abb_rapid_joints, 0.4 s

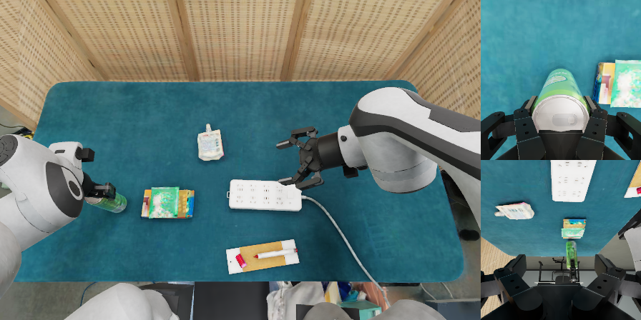R joints 50 -18 -51 -151 49 124 9, 390 -88 234, -5 79 -61, -100 -7 -1, 84. L joints 43 -20 -20 -167 -16 148 -14, 302 396 128, 2 -2 -100, 11 -99 2, 54. Camera 146 -6 854, 37 3 -93, 7 -100 0
T_ROB_R: MoveAbsJ [50.4,-18.3,-50.7,-150.7,49.2,124.4,8.5], vmax, fine, tool0;
T_ROB_R: g_MoveTo 84.4;
T_ROB_L: MoveAbsJ [42.8,-20.2,-19.8,-167.5,-16.0,148.3,-13.6], vmax, fine, tool0;
T_ROB_L: g_MoveTo 53.7;

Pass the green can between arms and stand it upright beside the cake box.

T_ROB_R: MoveAbsJ [50.4,-18.4,-50.7,-150.6,49.1,124.3,8.6], vmax, fine, tool0;
T_ROB_R: g_MoveTo 84.5;
T_ROB_L: MoveAbsJ [43.7,-17.8,-20.8,-166.2,-12.8,149.1,-13.9], vmax, fine, tool0;
T_ROB_L: g_MoveTo 13.5;
